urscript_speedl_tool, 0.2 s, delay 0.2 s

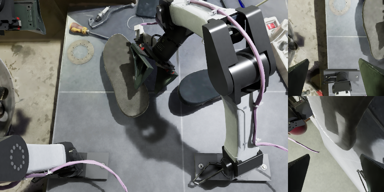R -14 624 220, -62 56 -56, 62 78 10, 87. L -272 405 275, 0 90 44, 100 0 0, 87. Camera 714, -3 96 29, 100 4 0

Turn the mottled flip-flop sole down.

speedl(in_tool([-0.008, 0.002, 0.083, 0.00, 0.00, 0.05]), a=5) # right
rq_move(0) # right
speedl(in_tool([0.000, 0.000, 0.000, 0.00, 0.00, 0.00]), a=5) # left
rq_move(0) # left
